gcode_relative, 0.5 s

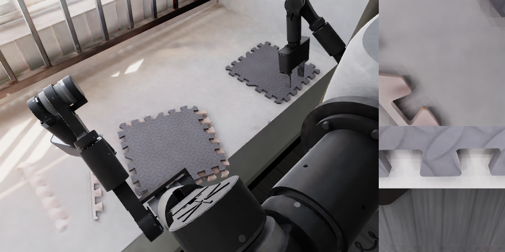R 354 -383 65, -31 -1 -95, 2 -100 0, 80. L 514 368 98, -2 -27 -96, -87 -46 15, 80. Camera -9 509 832, 47 -44 -77, -68 -73 0

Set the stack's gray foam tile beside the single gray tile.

T2 G91 G1 X-13.9 Y-41.6 Z-22.4 A-11.9 B-9.5 C-31.9 S80.0
